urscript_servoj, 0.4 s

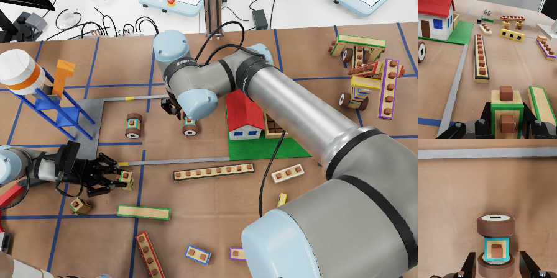R joints 117 -47 70 -114 -90 25, 612 86 75, 0 0 -100, 3 -100 0, 48. L joints -55 -113 -122 -94 46 146, 409 268 69, -9 -93 -35, -98 3 19, 32. Camera 192 -19 828, 41 5 -91, 0 -100 -5
servoj([2.0417, -0.8264, 1.2174, -1.9889, -1.5691, 0.4413]) # right
rq_move(116) # right
servoj([-0.9553, -1.9699, -2.1370, -1.6404, 0.7989, 2.5404]) # left
rq_move(162) # left

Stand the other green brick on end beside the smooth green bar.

rq_move(114) # right
servoj([-1.0277, -2.0810, -2.0348, -1.8190, 0.7853, 2.8184]) # left
rq_move(255) # left
